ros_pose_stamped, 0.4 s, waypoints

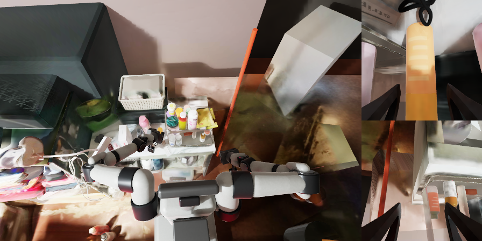R 296 -258 113, 61 11 -79, -17 99 1, 52. L 482 127 80, 67 -33 -66, 44 90 0, 53. Camera -126 28 1225, 51 -3 -86, -8 -100 -1
right_pose: {position: {x: 0.2959, y: -0.2581, z: 0.1126}, orientation: {x: -0.080, y: 0.942, z: 0.030, w: 0.324}}
right_gripper: {position: 0.0519}
left_pose: {position: {x: 0.4825, y: 0.1266, z: 0.0795}, orientation: {x: 0.208, y: 0.888, z: -0.091, w: 0.399}}
left_gripper: {position: 0.0531}

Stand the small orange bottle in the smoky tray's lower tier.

right_pose: {position: {x: 0.2960, y: -0.2579, z: 0.1126}, orientation: {x: -0.080, y: 0.942, z: 0.030, w: 0.324}}
right_gripper: {position: 0.0516}
left_pose: {position: {x: 0.4854, y: 0.1240, z: 0.0699}, orientation: {x: 0.212, y: 0.889, z: -0.093, w: 0.396}}
left_gripper: {position: 0.0536}
